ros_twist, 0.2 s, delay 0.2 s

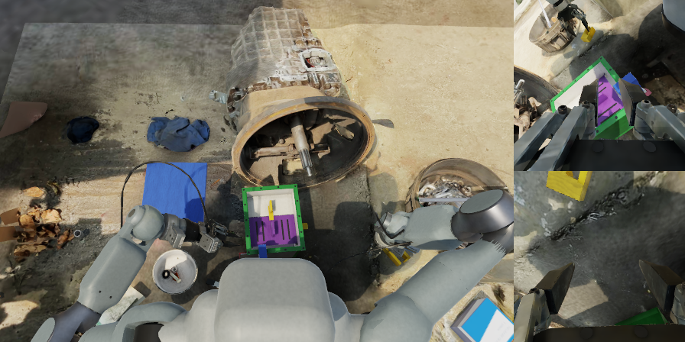R 316 -371 142, 6 5 -100, -89 45 -4, 72. L 277 88 345, -3 -83 -56, -81 35 -47, 23. Camera 7 17 1583, 38 1 -93, 2 -100 -1

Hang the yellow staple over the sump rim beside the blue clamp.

right_twist: {linear: {x: -0.006, y: -0.053, z: -0.015}, angular: {x: 0.00, y: 0.05, z: -0.14}}
right_gripper: {position: 0.073}
left_twist: {linear: {x: 0.033, y: -0.037, z: 0.004}, angular: {x: 0.07, y: -0.05, z: -0.11}}
left_gripper: {position: 0.024}
